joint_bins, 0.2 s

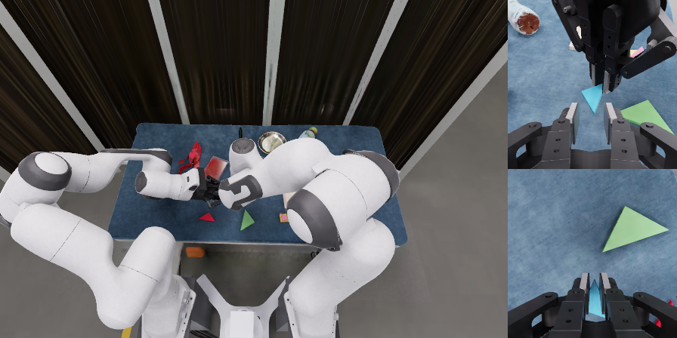R joints 35 1 0 -151 1 152 108, 351 -5 99, 0 1 -100, -87 48 1, 10. L joints 70 52 -54 -144 136 200 -78, 353 63 109, 17 -80 -57, -98 -21 -1, 24. Camera -169 -37 1127, 53 -1 -85, 1 -100 1

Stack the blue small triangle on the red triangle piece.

129 129 129 129 129 129 141 0 128 128 128 128 128 128 128 71
